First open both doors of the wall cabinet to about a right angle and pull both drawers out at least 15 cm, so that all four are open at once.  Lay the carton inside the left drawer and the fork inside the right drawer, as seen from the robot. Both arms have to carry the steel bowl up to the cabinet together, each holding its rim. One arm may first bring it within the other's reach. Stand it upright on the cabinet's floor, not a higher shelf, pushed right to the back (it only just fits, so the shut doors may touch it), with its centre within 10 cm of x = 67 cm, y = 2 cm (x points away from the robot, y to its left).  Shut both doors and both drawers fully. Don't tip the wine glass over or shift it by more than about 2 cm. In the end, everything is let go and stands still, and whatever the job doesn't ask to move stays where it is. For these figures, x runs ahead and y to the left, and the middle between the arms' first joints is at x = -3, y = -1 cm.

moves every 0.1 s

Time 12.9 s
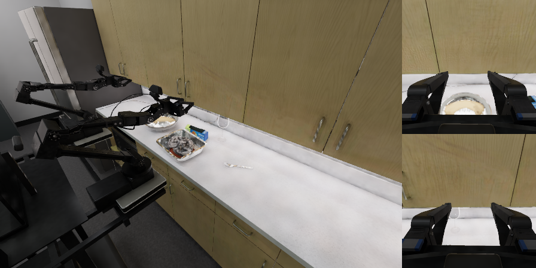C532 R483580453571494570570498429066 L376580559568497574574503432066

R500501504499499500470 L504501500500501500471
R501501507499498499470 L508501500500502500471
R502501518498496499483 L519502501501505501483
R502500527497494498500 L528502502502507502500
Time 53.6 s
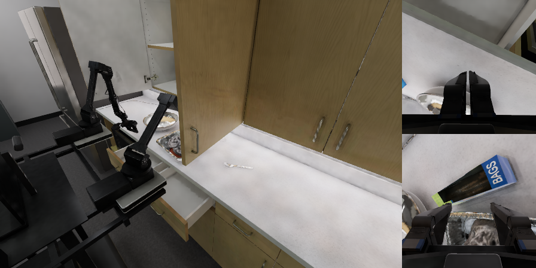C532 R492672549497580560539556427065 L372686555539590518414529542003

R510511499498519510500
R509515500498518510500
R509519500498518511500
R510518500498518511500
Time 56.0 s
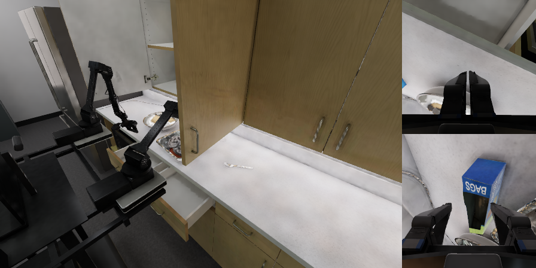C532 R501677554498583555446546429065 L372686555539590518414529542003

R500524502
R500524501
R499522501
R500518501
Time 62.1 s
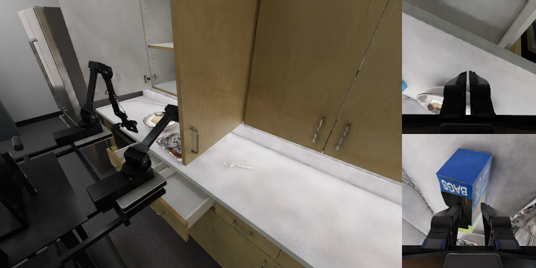C532 R495684557493582556439541432031 L372686555539590518414529542003

R500510499
R500511499
R500509498
R499504500500500500469
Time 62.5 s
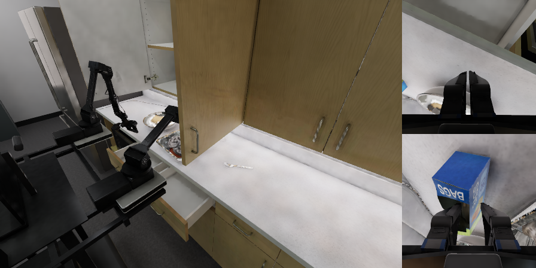C532 R495686556493583556439541432024 L372686555539590518414529542003

R500502499500500500469
R500501500500500500483
R500502499
hold
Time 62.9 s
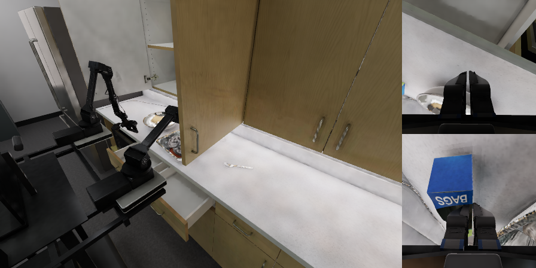C532 R495686557493582556439541432005 L372686555539590518414529542003

R500502499
hold
R501502498
R500496499
R500492499
R500481500
R499471500
R498468501
R497468505
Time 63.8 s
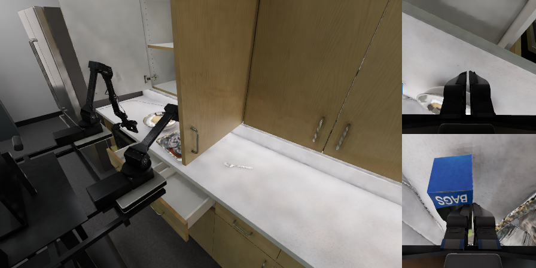C532 R495683555492584554440539431005 L372686555539590518414529542003

R498474506503501500497
R497480505
R499482505
R499482506
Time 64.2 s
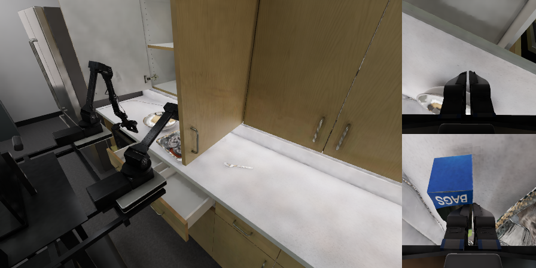C532 R494682555492584554439539431005 L372686555539590518414529542003

R500482506
R499482506
R500485505
R500492503
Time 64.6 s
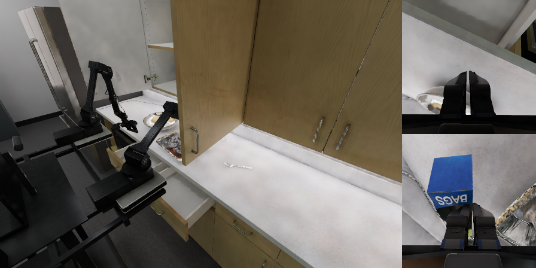C532 R494678556492583556439541432005 L372686555539590518414529542003

R500497501
R501498501
hold
hold
hold
R501498501
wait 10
R497497500
R495495500501500501497
R485490500502501502497
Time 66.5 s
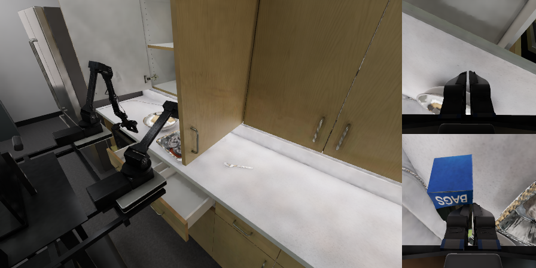C532 R494676557492582557438541433005 L372686555539590518414529542003

R475490498503502503497
R466488495503500503497
R461485492503499503497
R473490492
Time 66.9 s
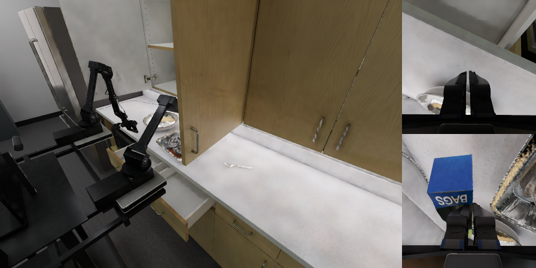C532 R483669557491578561437543436005 L372686555539590518414529542003

R474489489500499502497
R472488484499498502497
R467484481498497503497
R464485479498495503497
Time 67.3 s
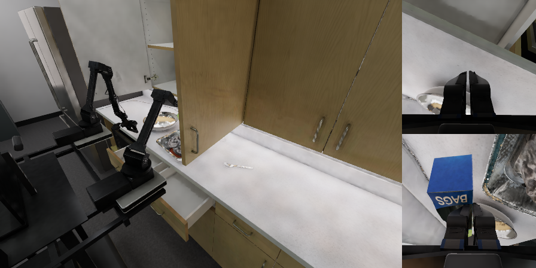C532 R474662553487578562437542435005 L372686555539590518414529542003

R475494484498496502497
R475498481497497502497
R472499477496497503497
R478501482496497502497
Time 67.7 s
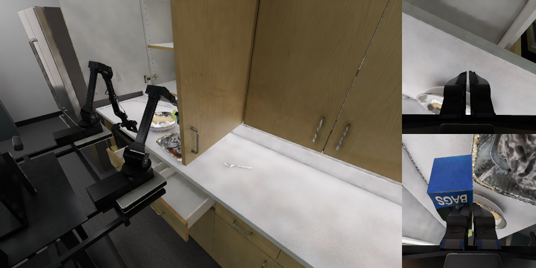C532 R465658549483578560438539432005 L372686555539590518414529542003

R474502480496496502497
R470503475495496503497
R465504470494496504497
R462504469494496505497
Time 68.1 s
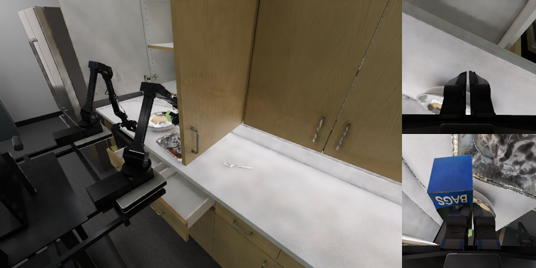C532 R455655542478579557440535428005 L372686555539590518414529542003

R463507468493496505497
R463509467493496505497
R476510476495497504497
R476511475494497504497
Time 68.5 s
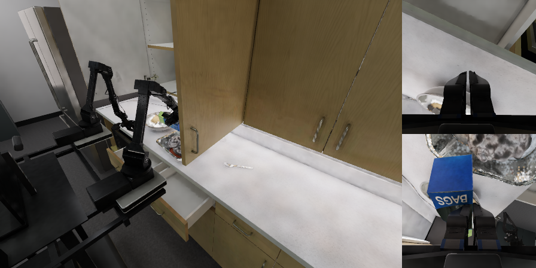C532 R445654535472580553441530425004 L372686555539590518414529542003

R472512471493497504497
R478512476494498503497
R474512475494497504497
R471513470494497505497
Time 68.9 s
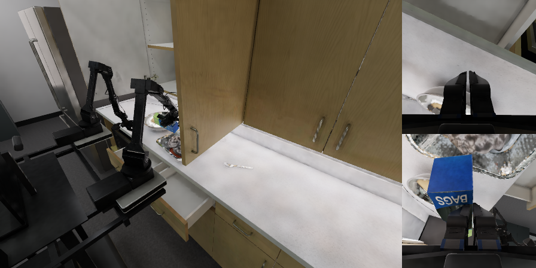C532 R437654529468581550442525422004 L372686555539590518414529542003

R467514466493497505497
R464515465492497505497
R464517465492496505497
R465518465492497506497
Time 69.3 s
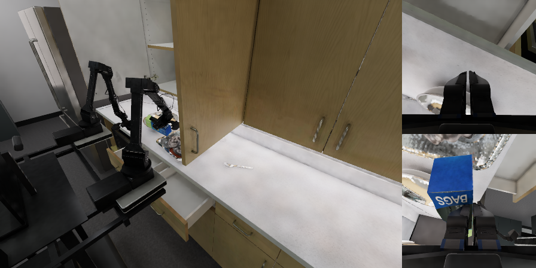C532 R425655521462581545444518419004 L373686555539590518414529542003

R466521465492497506497
R467523465492497505497
R467528466491497505497
R468531467490497505497
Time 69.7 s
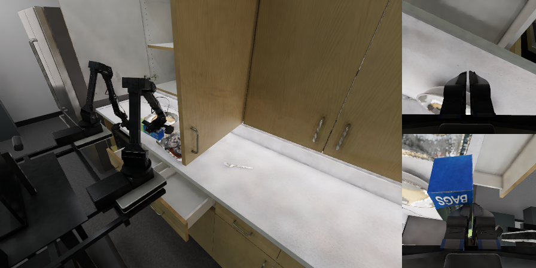C532 R413658513455580539446511417004 L373686555539590518414529542003

R478527474492498503497
R480533474491499502497
R478541471489499502497
R482537473490499502497
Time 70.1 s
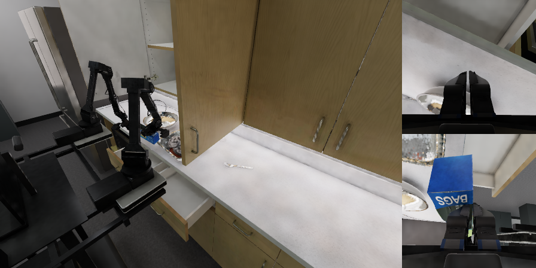C532 R405663509452580536446506416004 L373686555539590518414529542003

R482540473490499502497
R482546474489499501497
R485541476490499501497
R484544475490499500497
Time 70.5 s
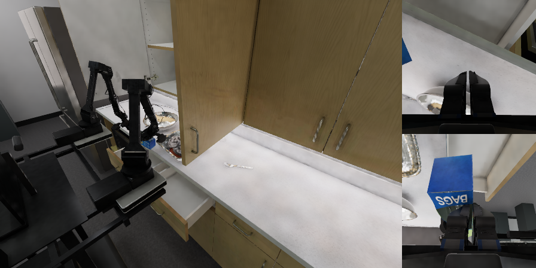C532 R400671506451581531447500415004 L373686555539590518414529542003

R484548476490499499497
R488543478491499499497
R488543481492499498497
R489548482492500497497
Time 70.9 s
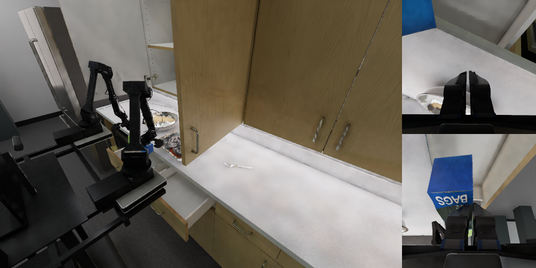C532 R395682503452583527447497415004 L373686555539590518414529542003

R491541483493500497497
R490543482493499496497
R491548482493500495497
R493542482494499496497
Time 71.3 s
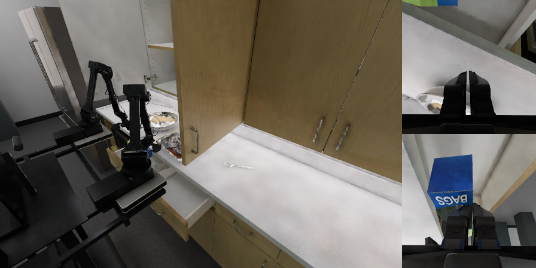C532 R391692502455586525447497415004 L373686555539590518414529542003

R494544481494499495497
R495548481494499494497
R497543481494500495497
R497542481495499497497
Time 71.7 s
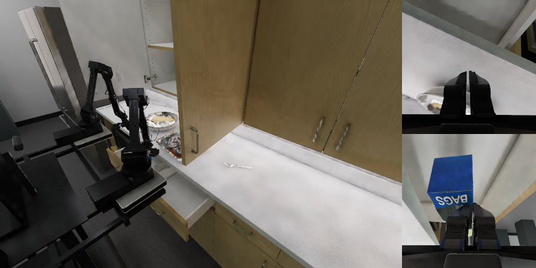C532 R389702502460588523447498415004 L373686555539590518414529542003

R499546482495500497497
R501548481494500498497
R502545482494500498497
R503542483495500499497
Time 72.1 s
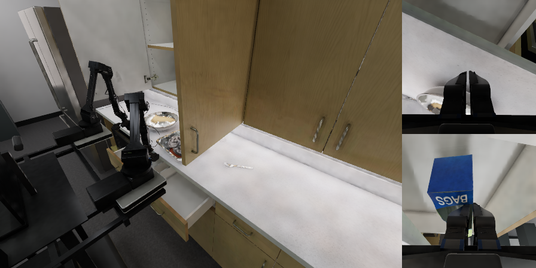C532 R388713502461589523447498415004 L373686555539590518414529542003

R503541482495500499497
R503535481495500499497
R503528481495500499497
R503521481495499499497
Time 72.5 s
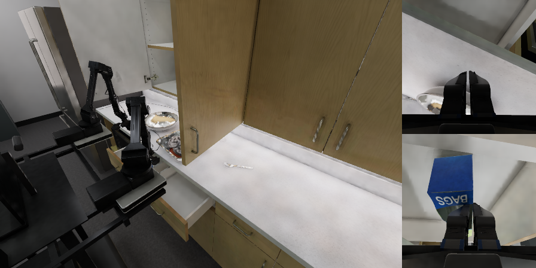C532 R389720502461589523446498416004 L373686555539590518414529542003

R502518481495499499497
R502516481496499499497
R502515481496499500497
R502515480495499500497
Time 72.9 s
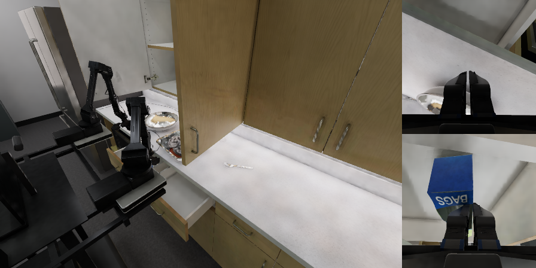C532 R388720502461589523447499415004 L373686555539590518414529542003

R503515480495499499497
R504512484496500499525
R503507488497500499525
R502504491498500500518
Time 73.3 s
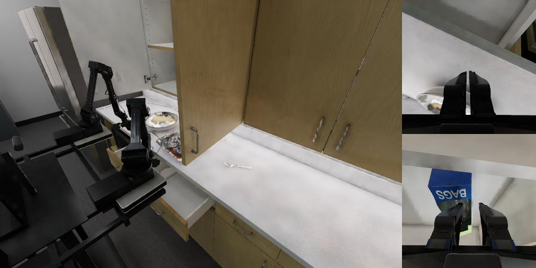C532 R389723499461590520447496415027 L373686555539590518414529542003

R501503494
R500501498
R501501498
hold
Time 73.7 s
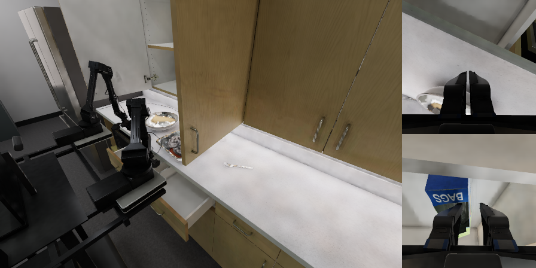C532 R389724497461590519447495415028 L373686555539590518414529542003

R501496499
R501492500
R503480500
R504468502
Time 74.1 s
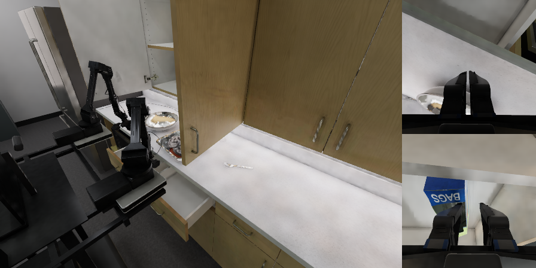C532 R389721495461591518448494415028 L373686555539590518414529542003

R506457503
R509453500
R512451499
R514450497
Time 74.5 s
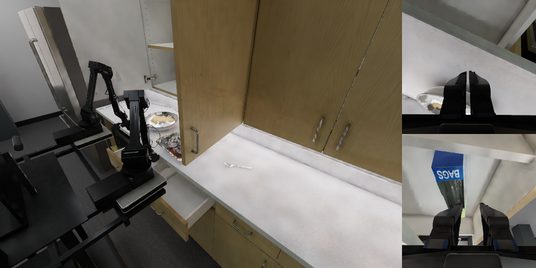C532 R391707493461590518448494415028 L373686555539590518414529542003

R513455497
R511459498
R508471499
R506479501
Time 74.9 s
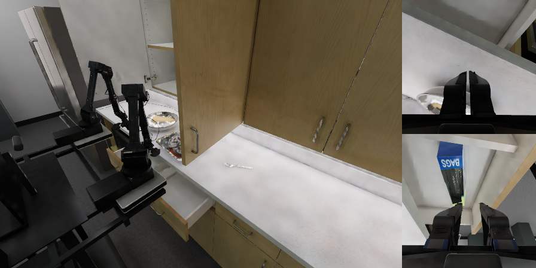C532 R394695490461590518448494415028 L373686555539590518414529542003

R505487503
R504492504
R503495505
R503495505
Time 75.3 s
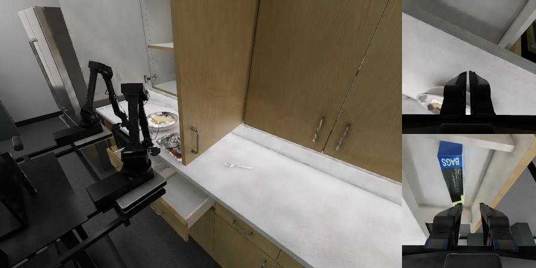C532 R394694490461590518448494414028 L373686555539590518414529542003

R502495506
R502495505
R502496504
R501498503
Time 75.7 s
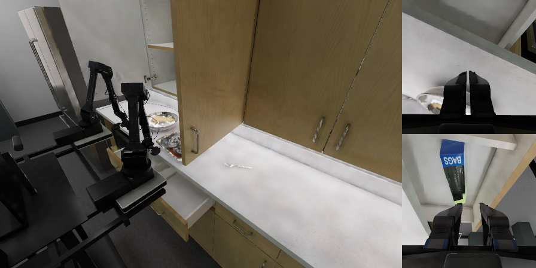C532 R395693491461590519448495415028 L373686555539590518414529542003

hold
hold
hold
R503498498499499500517
R505497495499498499517
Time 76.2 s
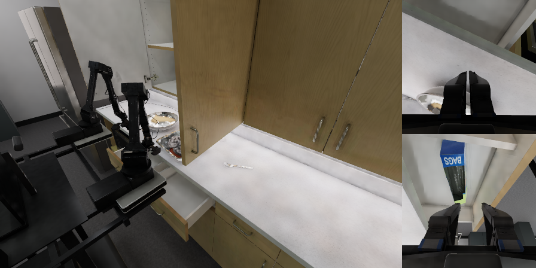C532 R395692491461590518448495415039 L373686555539590518414529542003

R513493489499497499510
R519491482497495499500
R526488477496494499500 L500501499
R529487474496493498500 L500502498
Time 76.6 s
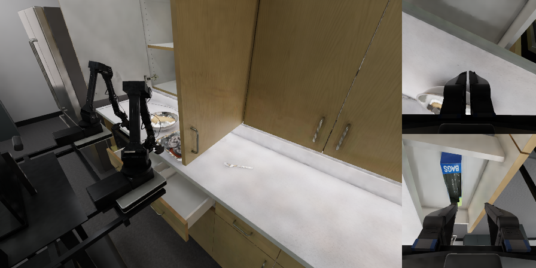C532 R402688484461591513452492412045 L373685555539590518414529542003

R520492482498495498500 L500502497
R520492483498495498500 L500506491498502501500
R524491480498494498500 L499510484496502503500
R532489479498494497500 L499517475495503504500
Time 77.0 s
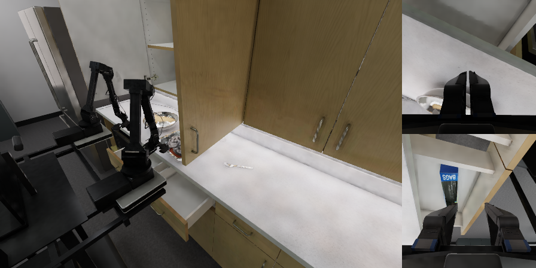C532 R410684478463592509458492410045 L373687553539591516414529542003

R534488481498494496500 L498522468494503506500
R534489482498494495500 L498525464494504506500
R534489484499494495500 L498526465494503507500
R535491485499494495500 L497526465494503508500
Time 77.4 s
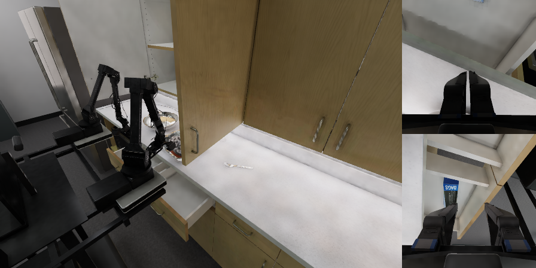C532 R422680472467594506463493407045 L373695543533594510414526543003

R536491488500494495500 L496525465495503508500
R536492489499495494500 L495523466496504508500
R537493491499495494500 L495522467497504508500
R538494493499495494500 L495520468497504509500
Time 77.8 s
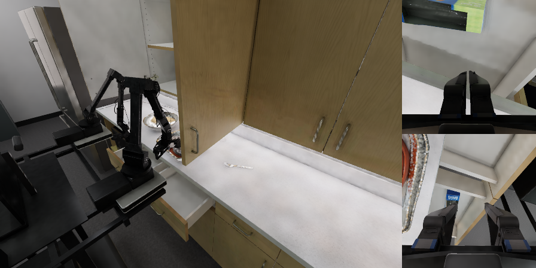C532 R435676468473596504468495406045 L372703531524597504413520546003

R539495496499496494500 L496518468497505509500
R541495500500496493500 L498516470498505508500
R541495502500496493500 L500514471499505508500
R542496503500496493500 L503512472499505507500
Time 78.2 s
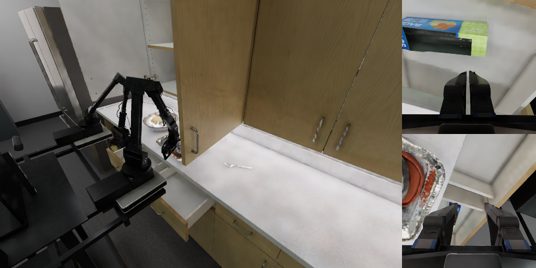C532 R448675466480598501472495404045 L372708521516599502415513551003

R543497504499496493500 L504510472499506507500
R544498505499497493500 L506507473500506506500
R544500505499497493500 L508505473500506505500
R544502504499497494500 L509502472500506503500
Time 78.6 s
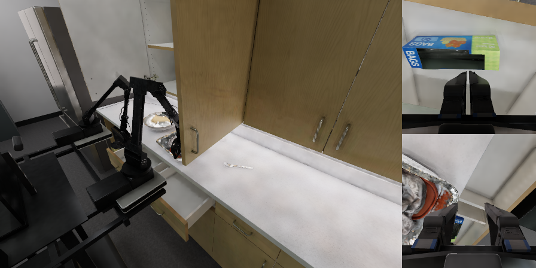C532 R463673466488599499474496403045 L375710511511599501418508557003

R544503505498496494500 L510501472500506502500
R545504505498496494500 L511498472500506501500
R545505505498496493500 L511495472501506500500
R530505504499497496500 L508495482501504499500
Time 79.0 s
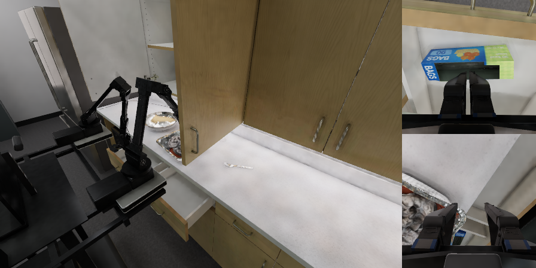C532 R477673466495600497476496403045 L378710502509600501422507563003

R530505504499497496500 L506493481500504498500
R535506505499496495500 L506491479500503497500
R528505505500497496500 L505492482500504498500
R531505504499497496500 L499491480500505498500
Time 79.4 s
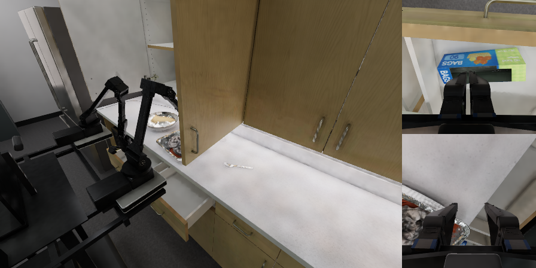C532 R487674466500600496478496402045 L380708495512599500425509566003

R536505506499496495500 L496488479500504498500
R529505505499497496500 L494491483500504499500
R532506504499497495500 L491489481500505499500
R536507506499496494500 L489487481500504498500
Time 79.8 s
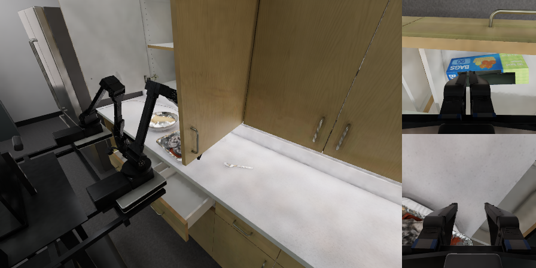C532 R497675466505600494481495402045 L379705489515599500428511568003

R529505505500497496500 L489490484500504499500
R533505504500497496500 L488490483499506499500
R538505506500497494500 L487488482499505498500
R530504505500497495500 L489490486500505499500
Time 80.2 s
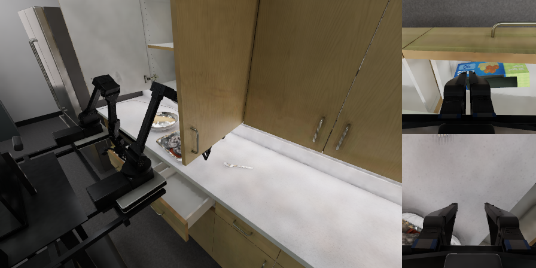C532 R508677467511599494483496402045 L376701482517599498432513572003

R532504505500497495500 L489492482500506499500
R539504507500496494500 L489492480499506498500
R531504506500497495500 L490493484499505498500
R533504505500497495500 L491495483499506499500
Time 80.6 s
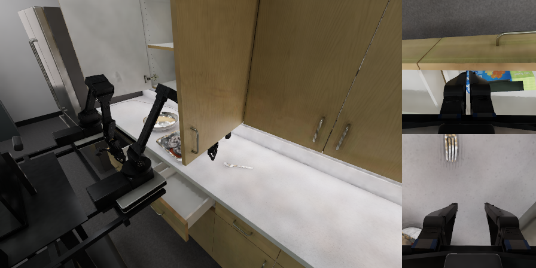C532 R518678467516599494485496401045 L373699475519598495437516576003

R538505506501496493500 L491497480499505499500
R531503506501497494500 L492498484500505499500
R534503505501497494500 L493504486500505500500
R539502507501496493500 L496510487500503501500
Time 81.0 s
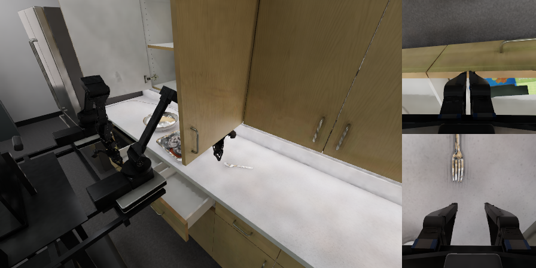C532 R528679468522597495487498401045 L370700470519598494441517579003

R531502506501497494500 L497509491
R531503505501498494500 L496516495502502502500
R531504506501497494500 L498521498503501503500
R531504505502497494500 L499523499503500503500
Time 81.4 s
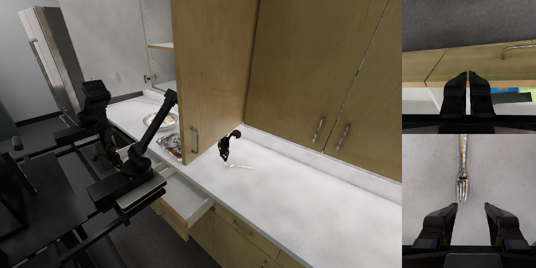C532 R537680468528596496489499401045 L370705468517598495441514580003

R522502504501498496500 L498515500
R519503504501498496500 L498513500
R517505505501498497500 L498514500501502502500
R517505505501498496500 L498515500501501502500
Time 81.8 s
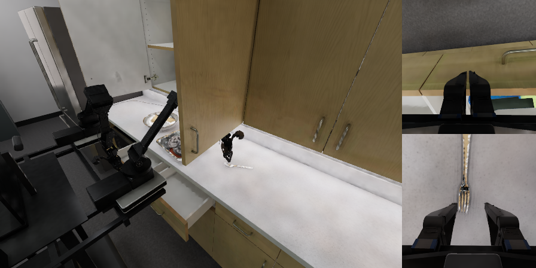C532 R542682468531595496490499401045 L370710468516599496441512580003

R517504505501498496500 L498512501501500502500
R516504504501498497500 L498511500
R513502505501498497500 L498508501501500502500
R512502504 L498508501
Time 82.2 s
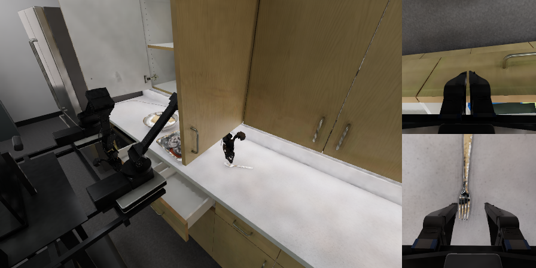C532 R545684468532595497491500400045 L370713468515599497441511580003

R510504504 L498508501
R510505504 L498509502502500502500
R509503503 L499506502
R507501503 L498503502
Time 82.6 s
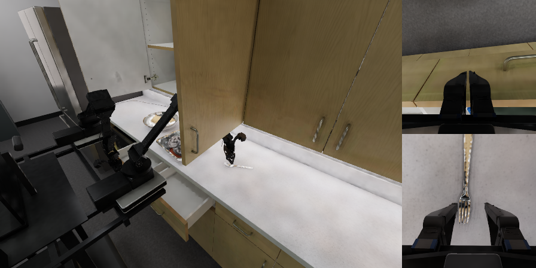C532 R546686468533594497491500400045 L370715467514599498441510580003

R507498504 L498502502
R507498503 L498501501
R506499504 L498501501
R505500502 L498501501
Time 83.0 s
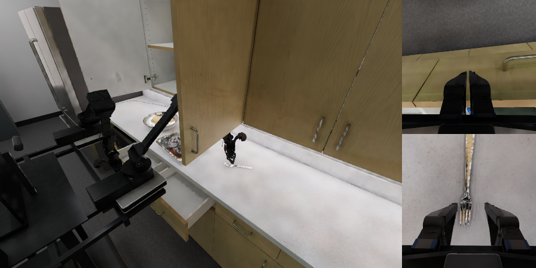C532 R548685469534594497491500400045 L370715468513599498441509580003

R503499502 L498501501
R501499501
hold
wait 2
R499501503500502500500 L503501503
